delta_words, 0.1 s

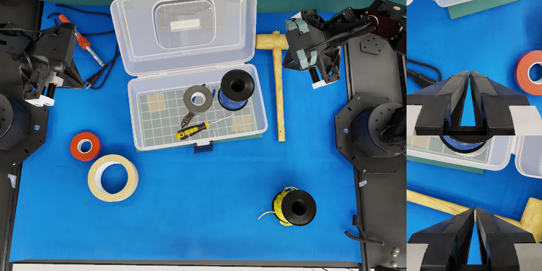R 219 637 293, -42 91 0, -33 -15 93, 0. L -243 648 241, 46 88 -11, -12 -6 -99, 0. Camera 793, 4 98 20, 100 -5 0

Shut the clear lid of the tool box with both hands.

R left 8 up 5 away 40 cw 3 tipleft 3 L right 6 up 6 away 25 tipnear 1 ccw 3 tipright 1
